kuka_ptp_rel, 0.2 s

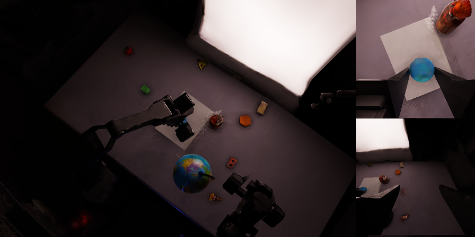R joints 1 69 74 -45 0 -1, 346 -246 284, 77 0 -64, 1 -100 1, 86. L joints -17 109 77 -39 0 1, 402 126 50, 31 -10 -95, -31 -95 0, 47. Camera 118 -104 1297, 22 18 -96, 65 -76 0

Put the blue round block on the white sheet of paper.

L: PTP_REL {A1 -0.01, A2 1.97, A3 0.22, A4 1.72, A5 0.00, A6 -0.01}
L: GRIP(1.2)
